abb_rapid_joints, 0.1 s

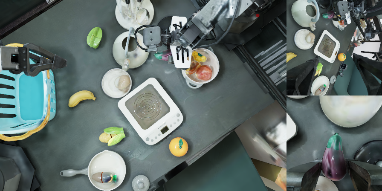R joints 3 -12 51 -14 41 48, 9 -200 49, 13 19 -97, 83 -55 1, 37. L joints 30 -14 15 -40 60 -7, 79 79 301, -25 -70 -67, -58 -44 69, 62. Camera -125 3 703, 11 -8 -99, -58 -82 0
T_ROB_R: MoveAbsJ [3.2,-12.3,50.6,-13.6,40.8,47.6], vmax, fine, tool0;
T_ROB_R: g_MoveTo 37.1;
T_ROB_L: MoveAbsJ [29.8,-13.9,14.7,-40.4,60.2,-6.8], vmax, fine, tool0;
T_ROB_L: g_MoveTo 62.0;

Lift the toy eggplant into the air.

T_ROB_R: MoveAbsJ [5.4,-16.9,45.2,-16.0,47.2,48.7], vmax, fine, tool0;
T_ROB_R: g_MoveTo 0.0;
